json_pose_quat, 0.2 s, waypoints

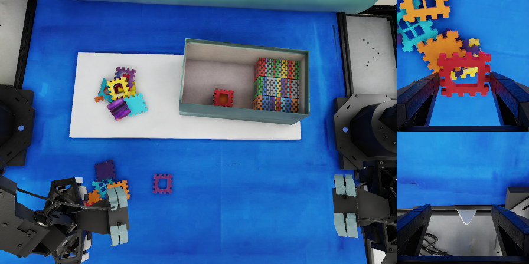R -162 -345 125, 0 -2 -100, 100 -1 0, 58. L -196 219 58, 1 0 -100, -99 -16 -1, 46. Camera -130 10 655, 20 -5 -98, 1 -100 6
{"right": {"position": [-0.162, -0.345, 0.125], "rotation": [0.007, 0.712, 0.702, -0.005], "gripper": 0.058}, "left": {"position": [-0.196, 0.219, 0.058], "rotation": [0.002, -0.763, 0.646, -0.004], "gripper": 0.046}}

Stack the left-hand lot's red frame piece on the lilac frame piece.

{"right": {"position": [-0.163, -0.345, 0.125], "rotation": [0.007, 0.711, 0.703, -0.005]}, "left": {"position": [-0.187, 0.199, 0.058], "rotation": [-0.003, -0.754, 0.657, -0.001], "gripper": 0.040}}
